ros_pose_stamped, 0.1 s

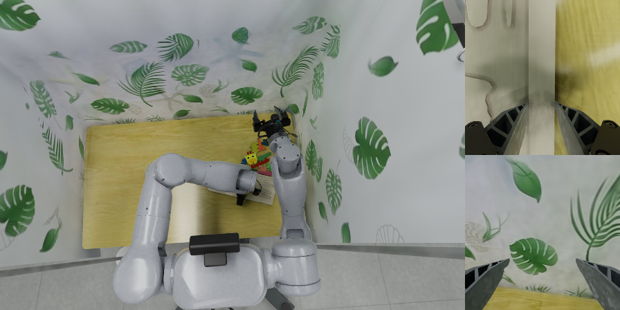R 556 -199 315, 95 14 -28, 14 -99 -3, 78. L 280 -87 17, -3 0 -100, -95 30 3, 30. Camera 64 -46 1191, 33 -1 -94, -7 -100 -1
right_pose: {position: {x: 0.5559, y: -0.1994, z: 0.3145}, orientation: {x: -0.799, y: -0.048, z: -0.597, w: 0.054}}
right_gripper: {position: 0.0784}
left_pose: {position: {x: 0.2805, y: -0.0867, z: 0.0173}, orientation: {x: 0.591, y: -0.807, z: -0.010, w: 0.013}}
left_gripper: {position: 0.0295}

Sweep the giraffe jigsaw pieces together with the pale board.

left_pose: {position: {x: 0.2652, y: -0.0549, z: 0.0175}, orientation: {x: 0.590, y: -0.807, z: -0.012, w: 0.011}}
left_gripper: {position: 0.0000}
